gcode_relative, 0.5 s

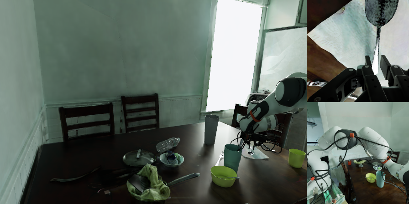R 717 384 36, 33 4 -94, -11 99 0, 22. Camera -563 163 573, 75 62 -22, 64 -77 2

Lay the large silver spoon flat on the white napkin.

G91 G1 X3.2 Y2.4 Z-4.5 A0.0 B0.0 C0.0 S0.3
